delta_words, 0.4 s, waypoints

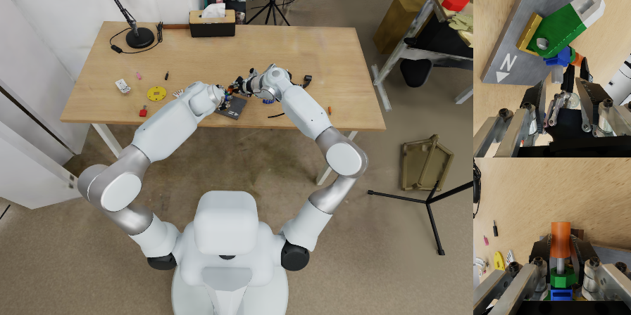R -16 832 795, -54 66 52, 64 73 -25, 20. L -30 793 713, 26 70 66, -33 -58 74, 33. Camera 877, 1 88 48, 100 -1 0

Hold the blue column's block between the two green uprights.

R left 4 near 11 tipaway 0 close 12 L right 0 open 1
